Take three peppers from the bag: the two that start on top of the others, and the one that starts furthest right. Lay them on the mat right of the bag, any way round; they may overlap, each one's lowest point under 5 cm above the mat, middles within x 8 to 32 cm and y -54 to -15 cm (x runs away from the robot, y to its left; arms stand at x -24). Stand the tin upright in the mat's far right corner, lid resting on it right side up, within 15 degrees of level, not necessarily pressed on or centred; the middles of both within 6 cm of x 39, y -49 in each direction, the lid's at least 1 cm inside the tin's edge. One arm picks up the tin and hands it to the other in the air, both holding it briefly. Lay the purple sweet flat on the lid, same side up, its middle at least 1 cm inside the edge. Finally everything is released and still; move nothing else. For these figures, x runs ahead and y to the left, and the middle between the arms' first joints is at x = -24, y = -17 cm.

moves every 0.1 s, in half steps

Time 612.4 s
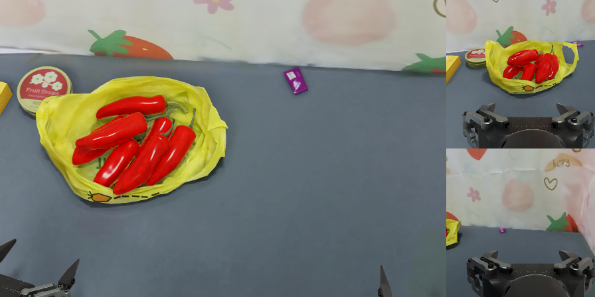C566 R569700301488524596599501512103e577648144 L433704305526558577595498470104e440669164

L488500520497504502500
L478502540494510505500
L455502576492518509500e339506586
L440504601486524511500e259434611
L427508614483526514500
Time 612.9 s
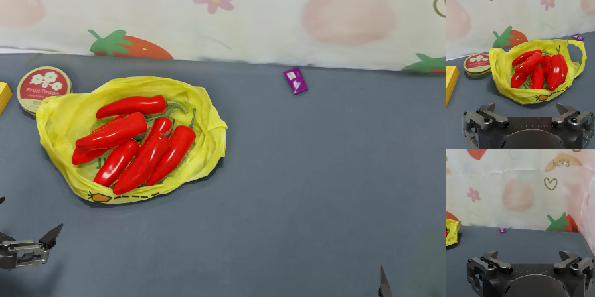C566 R569700301488524596599501512103e577648144 L425703323534565568589501455103e408663183

L424516611481526515500
L424518613481526515500
L426514619481526515500e383366681
L435516625483524514500e410340693
L435520625484524518500
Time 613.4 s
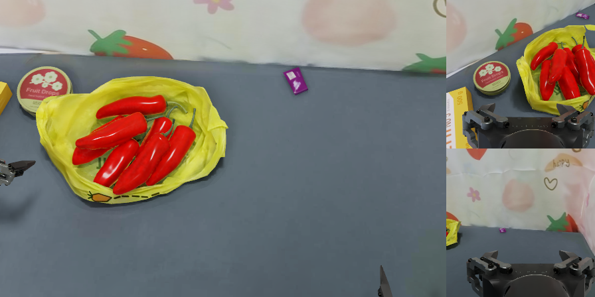C566 R569700301488524596599501512103e577648144 L413706349540577550576502436103e376638222

L452528632481526518500e531544695
L463520664481530518500e566570733
L483536669482530516500e587558742
L496548663482528516500e601530738
L501548611489518511500e577508663
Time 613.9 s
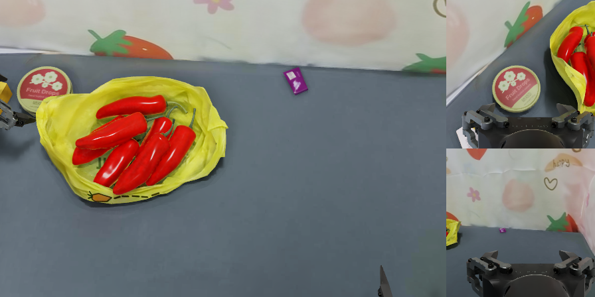C566 R569700301488524596599501512103e577648144 L408717375539587531561501421103e388648262

L497538548e536500566
L477530503497496502500
L497512500
hold
hold
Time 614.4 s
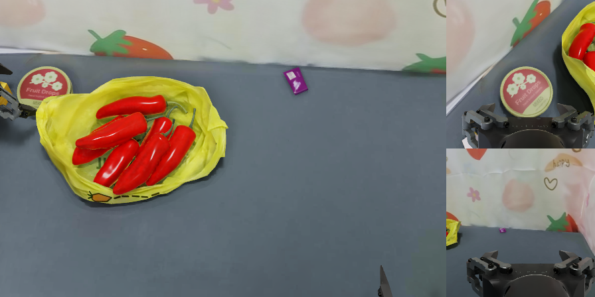C566 R569700301488524596599501512103e577648144 L408722381538588529560500420103e393649271

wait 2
L507516502
L512532506
L516542508
L513544507
L512534509
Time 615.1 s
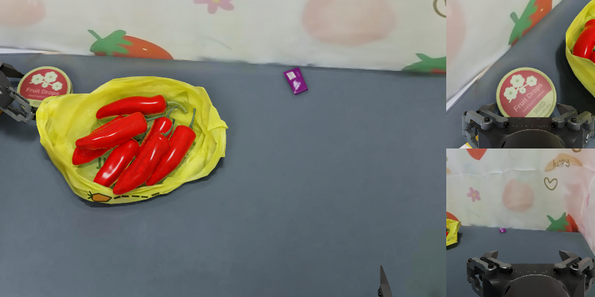C566 R569700301488524596599501512103e577648144 L411729383539588529559500420103e396651273

L511528507
L505514503500498500474
L500504500500498500474
L497500500500500500480
L497500500500500500481
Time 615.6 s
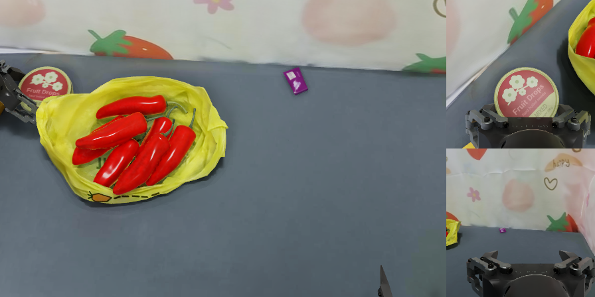C566 R569700301488524596599501512103e577648144 L412732384539588529560500420097e397652274

L497500500500500500481
L499478498
L499456498
L500444503
L503446508
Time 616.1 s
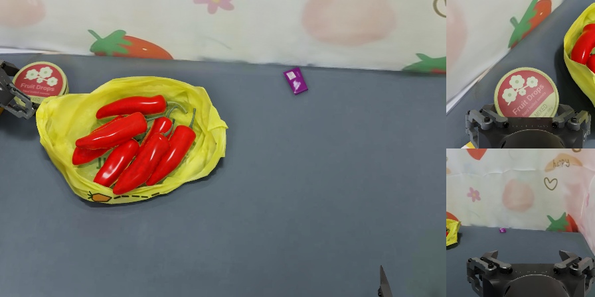C566 R569700301488524596599501512103e577648144 L412725383538588528560500420097e395650273

L504468505
L501486504
L500496503
L500496500
L501496502
L501496502
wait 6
L500478500
L503456500500502500490
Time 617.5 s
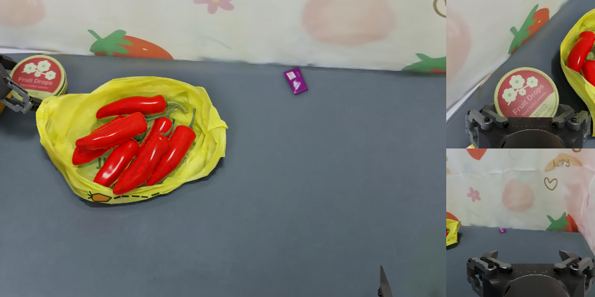C566 R569700301488524596599501512103e577648144 L412721383539588528560500420097e394649273

Re553492506 L507412502501506502490
Re566488509 L510386500501508502490
R494500499 L527388489503514500490
L543410474501520502490
Re540492509 L572454449498536501490e481464492
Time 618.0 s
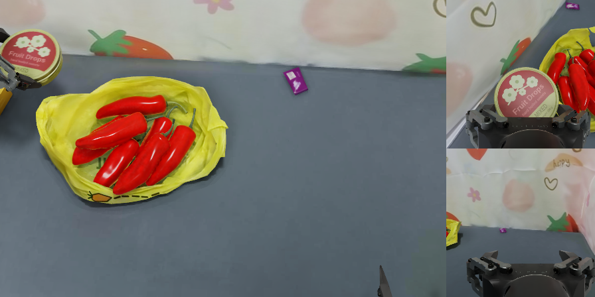C566 R570700301489524596599501512103e584647145 L419696380543587524548500412097e390640273

Re549492510 L590482437500548500490e484470492
L595510423500550503490
L602514420500550503490
R475500504499494498500 L608518415498552501490
R451500508497486500500 L608518415500552500490
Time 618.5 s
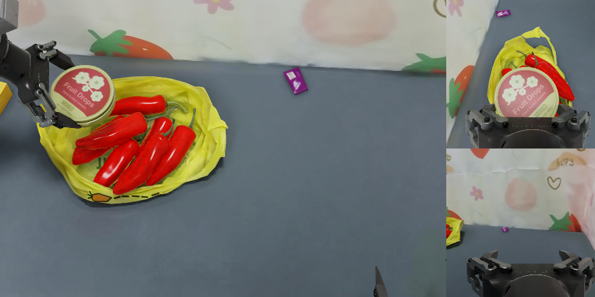C566 R566701301486525596599501515103e590648148 L444696361548588503506501400097e388637271

R408496519496472498500e548530531 L610518416500552500490e503490510
R377494525495462497500e556550548 L610518416498550501490e506486518
R363490529495458497500 L605518417498550501490
R361490530495458497500 L608516415499552498490
R361490530495458497500 L608516415500552500490
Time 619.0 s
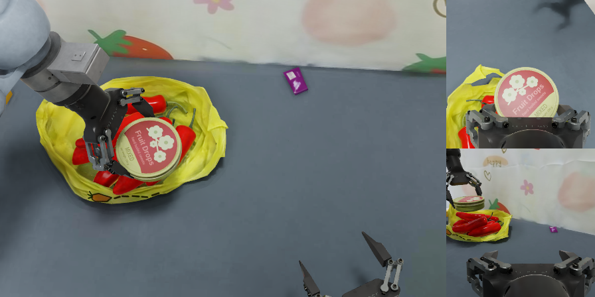C566 R534700307455532584588501547103e599663161 L470701340544588482461500408097e391637277

R363490529495458497500 L605514417500550500490
R370490529495462497500 L602514420500548500490
R377494528496464495500 L592516423500546500490
R410496522498472497500 L565510444500534500490e529482541
R444500516499482498500 L543508464498522501490e522476531
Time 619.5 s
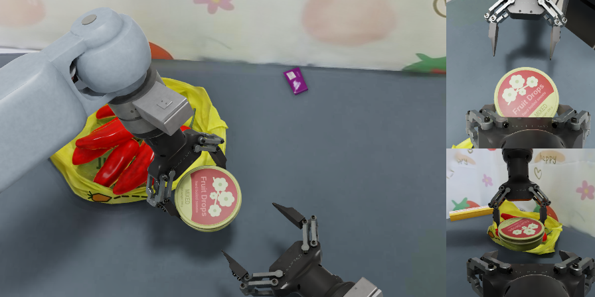C566 R505698313433536565570502571103e600683186 L492703323535588467431500428097e399635287

R477504506499492498500 L517504486501510502490
R494506502 L508502494
R503508500
R502506499
R503506498
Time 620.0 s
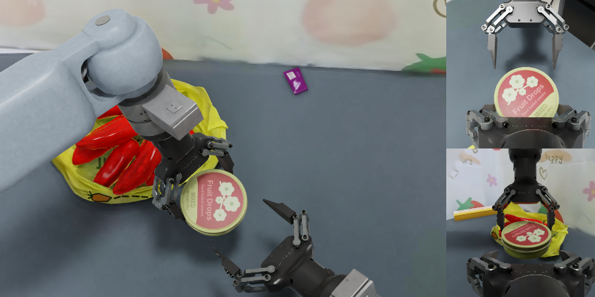C566 R503698314432537563568502573103e599685190 L494703322534588466429501430097e400633288

R503506498
R503504500
hold
hold
R489510511
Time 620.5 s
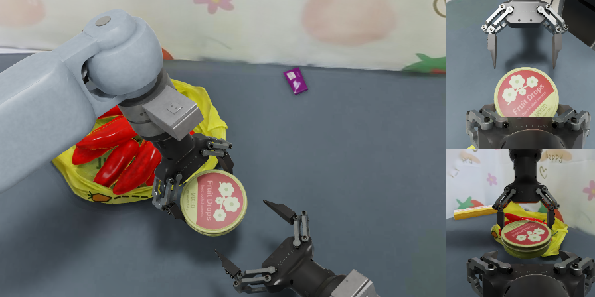C566 R502699314432537563568502573103e599685190 L494704322534588466429501430097e400633288

R475516523
R467518529
R468516528
R474510525
R479506522
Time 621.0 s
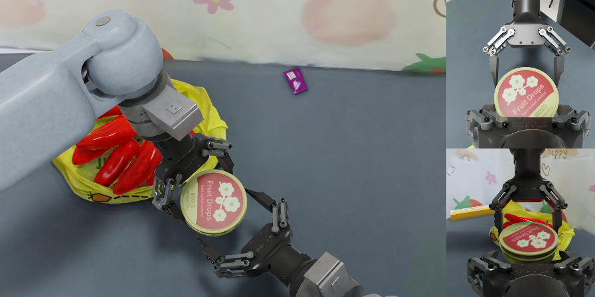C566 R495702320432537563568502573103e594690197 L494704322534588466429501430097e400633288

R488502514500500500474
R497502505500500500474
R500500500500500500481
R500500500500500500483
R500500500500500500483
R500500500500500500483
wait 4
